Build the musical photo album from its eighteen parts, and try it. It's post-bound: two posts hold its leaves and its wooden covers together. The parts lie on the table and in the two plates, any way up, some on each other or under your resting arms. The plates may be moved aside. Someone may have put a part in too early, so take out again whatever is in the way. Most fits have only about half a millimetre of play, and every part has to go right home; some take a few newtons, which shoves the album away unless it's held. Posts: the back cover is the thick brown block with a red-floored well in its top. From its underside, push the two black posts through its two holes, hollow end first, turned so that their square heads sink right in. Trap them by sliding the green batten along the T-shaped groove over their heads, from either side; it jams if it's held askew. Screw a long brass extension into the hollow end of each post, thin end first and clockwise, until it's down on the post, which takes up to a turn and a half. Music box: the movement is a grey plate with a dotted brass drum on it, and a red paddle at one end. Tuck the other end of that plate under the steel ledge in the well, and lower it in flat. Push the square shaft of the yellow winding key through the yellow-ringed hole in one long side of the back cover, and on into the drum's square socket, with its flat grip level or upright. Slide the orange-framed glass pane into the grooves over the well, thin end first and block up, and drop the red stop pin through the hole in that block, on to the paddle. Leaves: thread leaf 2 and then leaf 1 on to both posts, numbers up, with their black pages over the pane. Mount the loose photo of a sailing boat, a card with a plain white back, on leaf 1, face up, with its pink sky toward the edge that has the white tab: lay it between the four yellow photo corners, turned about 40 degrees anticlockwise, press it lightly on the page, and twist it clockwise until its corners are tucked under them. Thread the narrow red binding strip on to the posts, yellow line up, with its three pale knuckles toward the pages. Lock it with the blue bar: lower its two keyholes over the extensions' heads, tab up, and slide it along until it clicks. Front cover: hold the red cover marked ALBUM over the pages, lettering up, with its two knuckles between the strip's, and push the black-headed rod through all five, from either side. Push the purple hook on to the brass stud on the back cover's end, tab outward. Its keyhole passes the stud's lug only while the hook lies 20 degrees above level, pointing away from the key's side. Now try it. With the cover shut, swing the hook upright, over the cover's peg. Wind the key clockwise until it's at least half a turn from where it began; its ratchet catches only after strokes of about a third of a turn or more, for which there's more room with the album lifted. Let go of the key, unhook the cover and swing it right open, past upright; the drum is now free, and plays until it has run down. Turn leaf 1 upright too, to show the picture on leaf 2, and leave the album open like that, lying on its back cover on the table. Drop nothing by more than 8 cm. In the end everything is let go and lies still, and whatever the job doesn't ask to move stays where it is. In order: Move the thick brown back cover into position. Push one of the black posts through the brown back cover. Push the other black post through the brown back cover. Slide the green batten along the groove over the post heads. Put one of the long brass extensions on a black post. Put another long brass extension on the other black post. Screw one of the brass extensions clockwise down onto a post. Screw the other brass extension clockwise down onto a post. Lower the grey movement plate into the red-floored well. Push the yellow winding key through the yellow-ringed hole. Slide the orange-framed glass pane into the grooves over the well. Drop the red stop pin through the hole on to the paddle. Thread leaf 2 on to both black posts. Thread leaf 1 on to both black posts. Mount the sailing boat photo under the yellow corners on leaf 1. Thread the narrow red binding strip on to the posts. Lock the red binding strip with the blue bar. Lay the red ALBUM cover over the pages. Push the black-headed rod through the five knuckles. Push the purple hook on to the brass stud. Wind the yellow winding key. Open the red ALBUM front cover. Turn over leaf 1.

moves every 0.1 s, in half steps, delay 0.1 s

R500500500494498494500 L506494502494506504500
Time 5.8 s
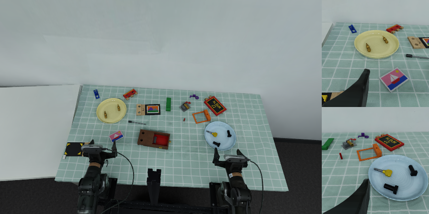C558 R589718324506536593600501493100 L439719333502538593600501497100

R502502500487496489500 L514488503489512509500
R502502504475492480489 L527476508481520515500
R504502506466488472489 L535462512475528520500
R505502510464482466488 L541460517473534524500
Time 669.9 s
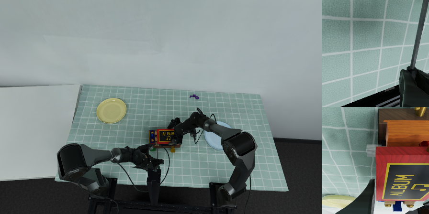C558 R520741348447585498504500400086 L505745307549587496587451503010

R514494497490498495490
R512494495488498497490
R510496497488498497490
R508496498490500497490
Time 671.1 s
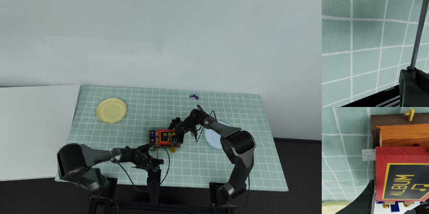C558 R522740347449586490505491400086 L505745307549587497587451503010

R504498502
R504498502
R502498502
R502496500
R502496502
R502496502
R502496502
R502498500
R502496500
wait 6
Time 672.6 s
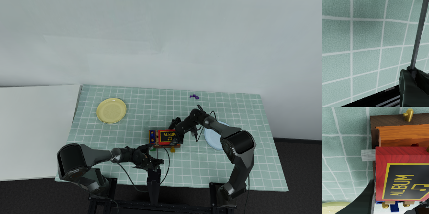C558 R522740347450586490505491401086 L505745307549587497587451503010

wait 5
R500502502
R498504502
R498506502
R498506504
R496508504
R496508504
R496510504
R496510502502500502490
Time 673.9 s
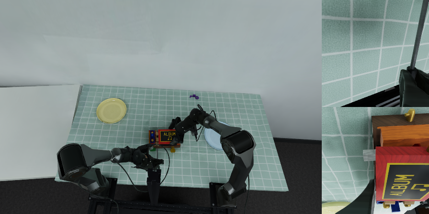C558 R522740348450586490505491401086 L505745307549587497587451503010

R496510502
R496510502504500502490
R498510500
R498510500
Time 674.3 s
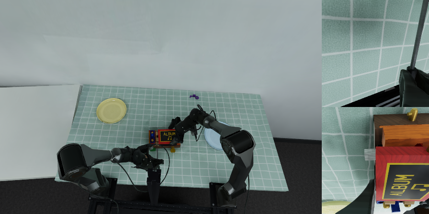C558 R522740348449586490506492401086 L505745307549587497587451503010

R498510498
R498508500
R498508498
R498508498
R498508500
R496508500
R496508500
R496508500
R496508500
R496508500
R498508498
R500506500
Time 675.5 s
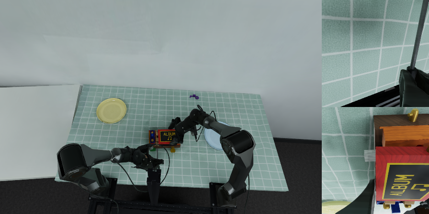C558 R522741348449586491505492400086 L505745307549587497587451503010

R500504500
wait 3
R500504500504500500490
R498506498508500500490
R498506498508500500490
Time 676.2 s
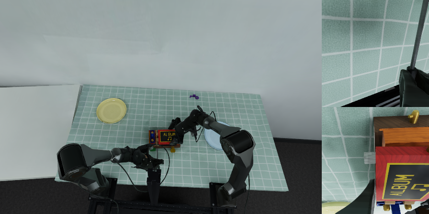C558 R522742348449586491505493400086 L505745307549587497587451503010

R496504500508500501490
R496500500506498502490
R498502498506498502490
R498502498
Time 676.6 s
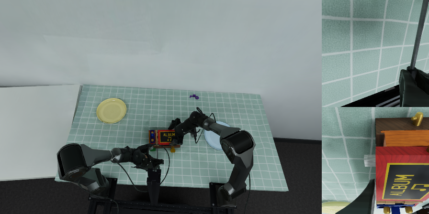C558 R521743348449586494505496400086 L505745307549587497587451503010

R498504498
R498504498
R498504498
R500502496
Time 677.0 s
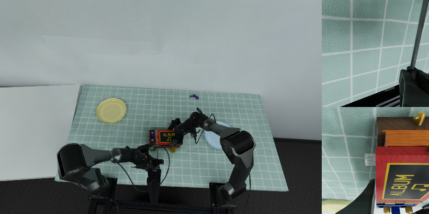C558 R521743348449586496505498400086 L505745307549587497587451503010

R500502496
R500502496
R500502496
R500502496
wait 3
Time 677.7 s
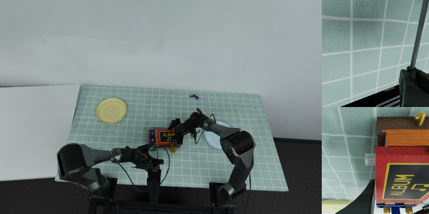C558 R521743348449586496505499400086 L505745307549587497587451503010

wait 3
R500502498500500500490
R500504498
R500504498502500500490
R500504498
hold
R500504498
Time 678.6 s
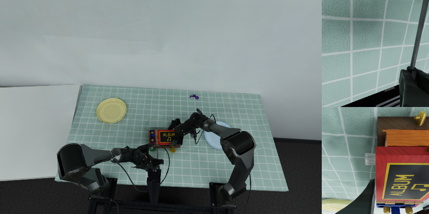C558 R521743348448586497505500400086 L505745307549587497587451503010

R500504498
R500504498
R500504498
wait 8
R502504498
R502504498500500498490
R502504500
R502504498500500496490
R502504498
R502504500
R502504500
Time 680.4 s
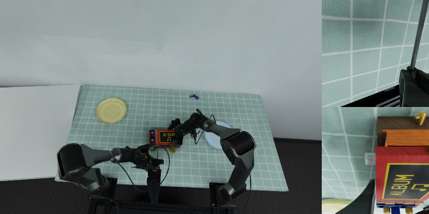C558 R521743348449586498505500400086 L505745307549587497587451503010

R502504500
R502504500
R502504500
R502504500
R502504500
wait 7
L500500508502500500490
L499500514504498502490
L499500516
L499500516506498502490
L497502518506500502490
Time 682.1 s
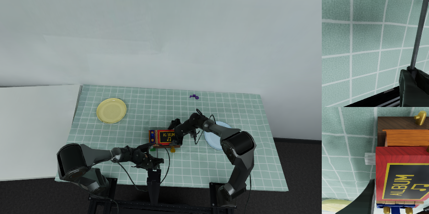C558 R521743348449586498505500400086 L505744308549587498587451504010

L497502516506500502490
L497502514
L499504510
L499504508
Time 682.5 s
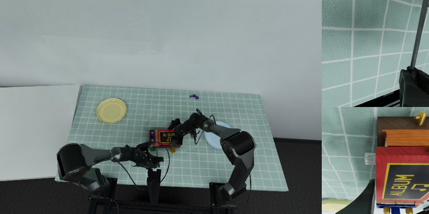C558 R521743348449586498505500400086 L505744310549587500587451505010

L498504506
L498504506
L498504504
L498504502
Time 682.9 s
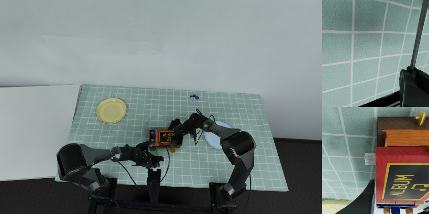C558 R521743348449586498505500400086 L505744311549587501587451504010

L498504502
L500504502
L500504500
L498504500
L498506500
L498506500
L498506500
L498506500
L498506500
L498506500
L498506500
L498506500
L498504500
L498504500
hold
hold
L498504500
L498504500
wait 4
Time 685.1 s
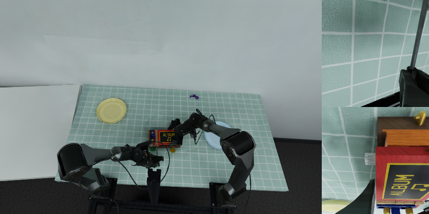C558 R521743348449586498505500400086 L505745311549587501587451504010

hold
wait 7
L500500502
L498500504
L498500506
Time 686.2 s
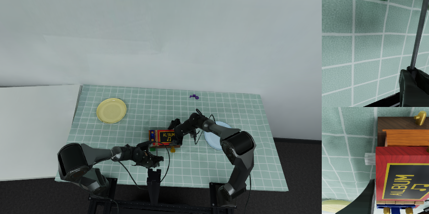C558 R521743348449586498505500400086 L505745311549587501587451503010

L499500508502500500490
L499500508
L500500508
L501500510
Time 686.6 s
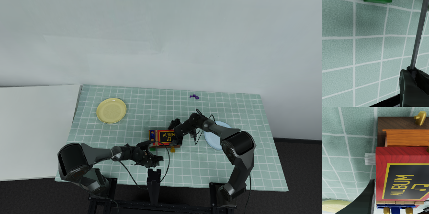C558 R521743348449586498505500400086 L504745312549587501587451501010

L501500512
L503498514
L503496514
L503496514
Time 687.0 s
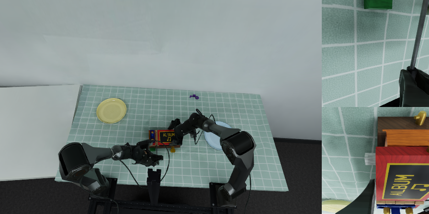C558 R521743348449586498505500400086 L504745314548588502588452499010

L503496512
L503498512
L503498510
L503496510
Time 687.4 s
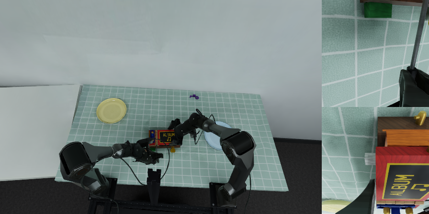C558 R521743348449586498505500400086 L504745316548588502588452499010

L503496512
L503498516
L503498518
L503498518
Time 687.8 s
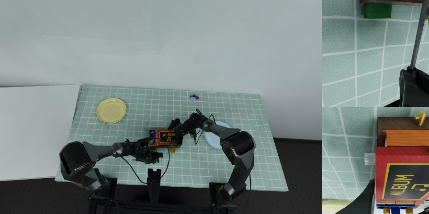C558 R521743348450586498504500400086 L504745316548588500588452499010

L503500518
L503500518
L503500518
L503500518
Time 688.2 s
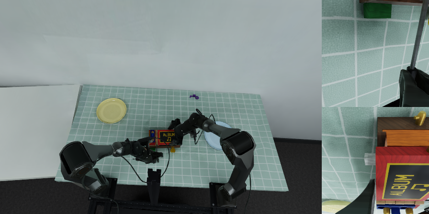C558 R521743348450586498504500400086 L504745316548587499587452499010

L503500518
L503500518
L503500518
L503500518
L503498518
L503498518
L503498518
L503500518502494500490
L503500518502494500490
L503500516
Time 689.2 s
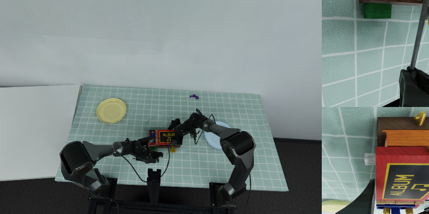C558 R521743348450586498504500400086 L504745316548587499587452500010

L501498514
L501498514
L501498516
L501498514
L501498514
L501498514
L501498516
L501498514
L501498514
L501498518
R502502500 L501498522
R504502500 L501498524
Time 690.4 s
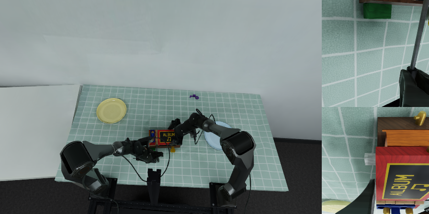C558 R521743348449586498504500400086 L504745316548588499588452500010

L500498526
L500500526
L500500526
L500500526
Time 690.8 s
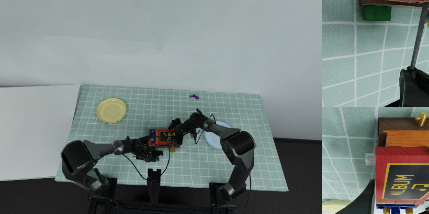C558 R521743349449586498503500400086 L504745318548588498588452501010

L500500526
R500502496 L500500526504496498490
R500502496 L500498528504494498490
R500502496 L502500526504494500490
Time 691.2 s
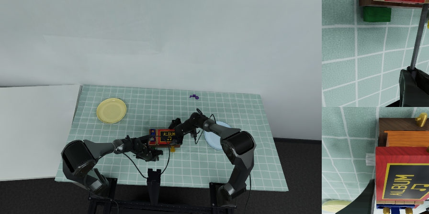C558 R522743349449586499503500400086 L504745318548587497588452499010

R500502494 L501500524504492500490
R500502494 L501500522506492500490
R500502494 L501498516504494500490
R500502494 L501498512
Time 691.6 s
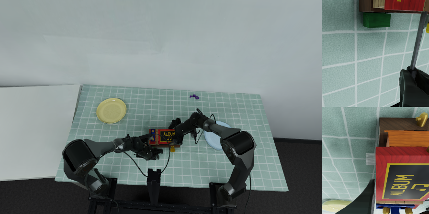C558 R522743349449586499503500400086 L504745320548587498587452500010

R500502494 L501498512
R500502494 L501498512
R500502494 L501498512
R500502494 L501498510
R500502494 L501498510
R500502494 L501498510
R500502494 L501498510
R500502494 L499498508
R500502494 L499498508
R500502494 L500498508
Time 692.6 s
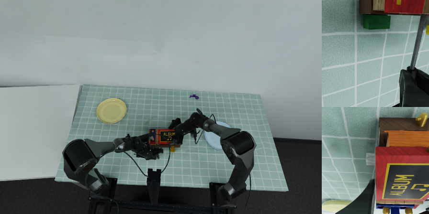C558 R522743349449586499503500400086 L504745321548588499588452501010

R500502494 L499498508
R500502494 L499498508
R500502494 L500498508
R500502494 L500498508
R500502494 L499498512
R500502492 L499498516
R499502490 L499498520
R499502490 L499498522
R499502488 L497498522
R499502488 L497498520
R499502486500496498490 L497498518
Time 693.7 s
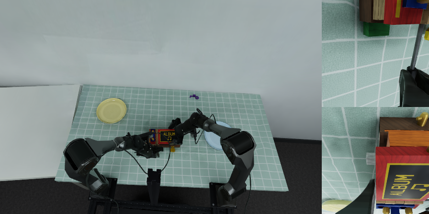C558 R522743349449586499503500400086 L504745323548587500587452502010

R499502484 L497498520
R499502484 L497498522
R499502482498494498490 L498498524
R499502482498494498490 L498498524
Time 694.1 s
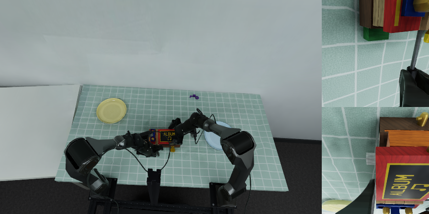C558 R522743349449586499503500400086 L504745324549587499587451502010

R499502482 L498498524
R499502484 L497498522
R499502484 L497500520
R499502484 L499498518
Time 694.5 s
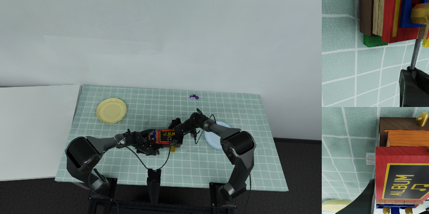C558 R522743349449586499503500400086 L504745326549587499587451502010

R499502484 L497498516
R499502484 L499500514
R499502484 L499500512
R499502484 L499498512
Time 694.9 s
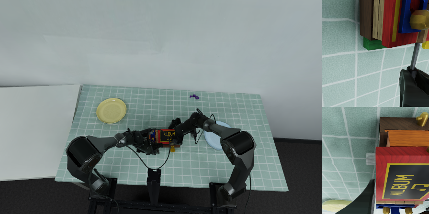C558 R522743349449586499503500400086 L504745327549587499587451502010

R499502484 L499500512
R499502484 L499500512
R499502484 L499500512
R499502484 L499500512
R499502484 L499500512
R499502484 L499500510
R499502484 L499500510
R499502484 L499500510
R499502484 L499500510
R499502484 L499500510
R499502484 L499500510
R499502484 L499500510
R499502484 L499500510
R499502484 L497500514504500500490
R499502484 L497500518
R499502484 L497500522506502500490
R499502484 L498500524506502500490
R499502484 L498500524506502500490
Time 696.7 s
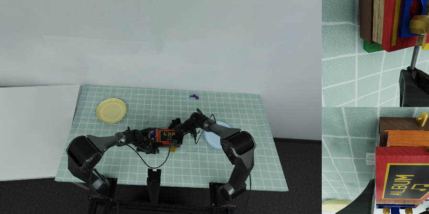C558 R522743349449586499503500400086 L504745328549587498587451501010

R499502484 L498500526506502500490
R499502484500494498490 L498500526506502502490
R499502484500494498490 L498500526506502502490
R499502484500494498490 L497500522506502500490
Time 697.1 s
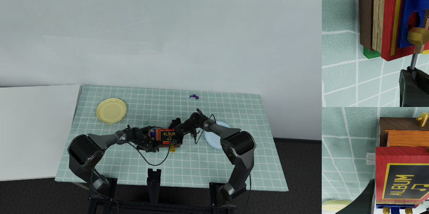C558 R522743349449586499503501400086 L504745330549587498587451501010

R499502484500494498490 L499500520506502500490
R499502484500494498490 L499500520506502500490
R499502482500494498490 L499500522506502502491
R499502482498494498490 L497500520506502502491
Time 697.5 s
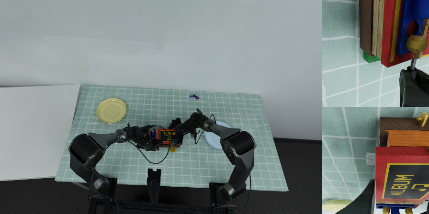C558 R522743349449586499502501400086 L504745332549587498587451501010

R499502484498494498490 L499500520506502500490
R499502482498494498490 L499500520506502500490
R499502482498494498490 L499500522506502500491
R499502482498492498490 L499500522506502502491
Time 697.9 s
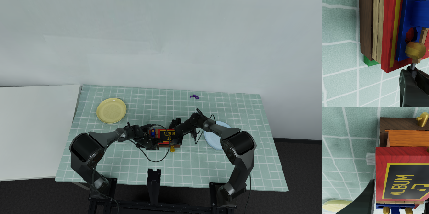C558 R522743349449586500502501400086 L504745333549587497587451501010

R499502482498492498490 L499500522508502501491
R499502484498494498490 L499500518506502502491
R499502482498494498490 L499500518506502500491
R499502482498494498490 L499500518506502500491
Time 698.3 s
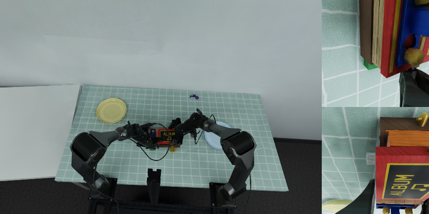C558 R522743349449586500502501400086 L504745335549587497587451501010

R499502482498494498490 L499500514506502500491
R499502482498492498490 L499502512508502501491
R499502484498492498490 L499502512508502501491
R499502482498492498490 L499500512508502501491
R499502482498492498490 L499500512508500500491
R499502482498492498490 L499500512508500500491
R499502482498492498490 L499500512508500501491
R499502482498492498490 L499502512508502501491
R499502482498492498490 L499502512508500501491
R499502482498492498490 L499500512508500500491
R499502482498494498490 L499500512508500500491
R499502482498494498490 L499500512508502501491
R499502482498492498490 L499502516508502501491
R499502478498492498490 L499500518508500501491
R499502478500494498490 L499500520508500500491
R499502476500494498490 L499500522508500500491
R499502478498494498490 L499500524508500501491
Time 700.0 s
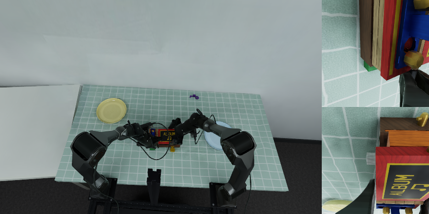C558 R522743349449586500502501400086 L504745335549587497587451500010

R499502478498492498490 L498500526508500501491
R497502478498492498490 L500500528508498500491
R499502476498492498490 L500500528508498500491
R499502476498490498490 L500500528508498500491
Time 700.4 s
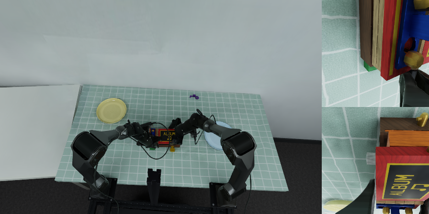C558 R522743349449586501501501400086 L504745336549587496587451499010

R497502476498490498490 L500500526508498501491
R497502476498490500490 L500500526508496501491
R497502476498490498490 L500500526508496500491
R497502476498488498490 L500500526508496500491
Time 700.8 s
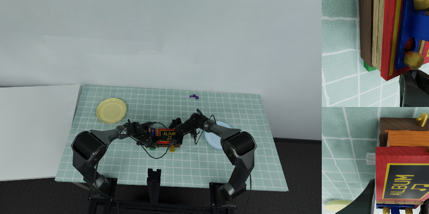C558 R522743349449586501500501400086 L504745336549587496587451499010

R497502476498490500490 L500500526510496499491
R498502474498490498490 L500500526510496499491
R498502474498488498490 L500500526510496501491
R497502476498490498490 L500500526510496501491
R497502476498490498490 L500500526508496500491
R497502476498490498490 L500500526508496500491
R499502476498490498490 L500500526510496499491
R498502474498490498490 L500500526510496499491
R497502478498490498490 L499500520508496500491
R497502480498490498490 L501500514506498500491
R497502482498490498490 L501500510
R497502484498490498490 L500500508504498500491
R497502484498490498490 L500500506
R497502484498492498490 L500500504502500500491
R497502484498492498490 L500500502
R497502484498492498490 L502500502
R497502484498492498490 L502500502
R497502484498492498490
R497502484498490498490
R497502484498492498490
R497502486498492498490
R497502486498492498490
R497502484498492498490
R497502484498492498490
R497502484498492498490
R497502484498492498490
R497502486498492498490
R497502484498492498490
R497502484498492498490
R497502484498492498490 L500498502500500500514
R497502486498492498490 L500500502500500500512
R497502486498492498490 L500500500500500500508
R497502484498492498490
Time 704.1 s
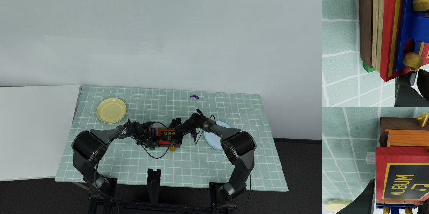C558 R522743349449586501500501400086 L504745336549587496587451499021

R497502484498492498490
R497502484498492498490
R497502484498492498490
R497502484498492498490
R497502486498492498490
R497502486498492498490
R499502486498492500490 L501498488
R499502486496492500490 L501500480
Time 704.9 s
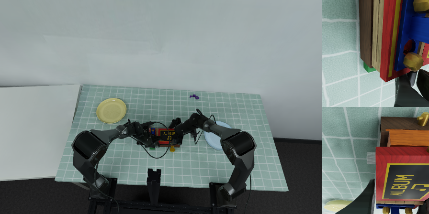C558 R522743350450586501501502400086 L504745336549587496587451499021

R499502486498492500490 L501500478
R499502486498492500490 L498500472
R499504486496492500490 L500500468
R499504486496494500490 L502498466
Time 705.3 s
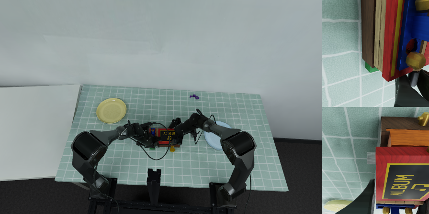C558 R522743350450586501501502400086 L503745336548588499588452498021

R499502486496494500490 L504498462494500498500
R499502486496494500490 L505496458492502499500
R499504486496494500490 L505496458490502497500
R499504486496496500490 L505498460490502497500
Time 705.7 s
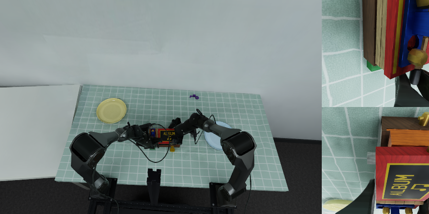C558 R521743349450586501502502400086 L503745335548588501588452498021

R499502486 L506498462490502499500
R499502486 L506498464492504499500
R499504486 L504496466492504499500
R499504486496496498490 L502498466490504499500
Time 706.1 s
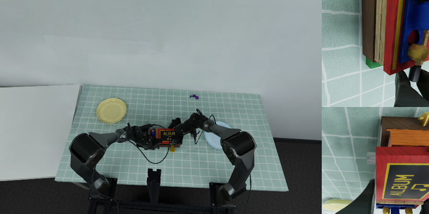C558 R521743349450586501502502400086 L503745334548588501588452498021

R499504486 L504498466490504499500
R499504486 L504498466490504499500
R499502486 L504498468490504499500
R499504486 L504498468490504499500
R499504486 L504498468490504499500
R499502486 L504498466490504499500
R499504486 L504498466490504499500
R499504486 L502498472492502499500
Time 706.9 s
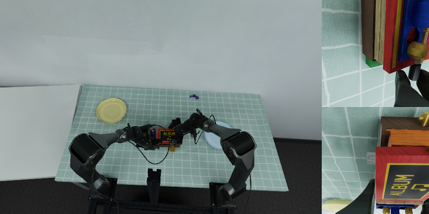C558 R521743349450586501502502400086 L503745334548588501588452498021

R499502486 L502498476492502499500
R499504486 L502498476492502499500
R499502486 L502498476492502499500
R499504486 L503498478492502499500
R499504488 L502498476492502499500
R499502486 L503498478492502499500
R499504486 L503498478492502499500
R499502488 L503498478492502499500
R499502486 L502498476492502499500
R499502486 L502498476492502499500
R499504486 L503498480494502498500
R499504486496496500490 L503498482494502498500
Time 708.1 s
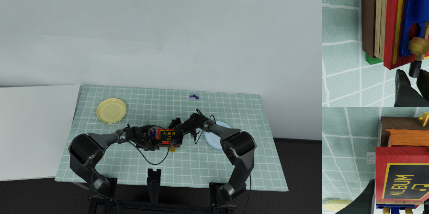C558 R521743349450586501502502400086 L503745333548588500588452498021

R499504486 L503498482494502498500
R499504486 L503498482494502498500
R499502486 L501498482494502500500
R499504486 L501498482494502500500
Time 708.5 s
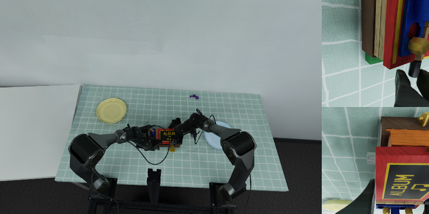C558 R521743349450586501502502400086 L503745333549587500587451499021

R499504488 L501498482494504500500
R499502488 L501500482496504500500
R499502488 L501500482496506500500
R499502488 L501500484496506500500
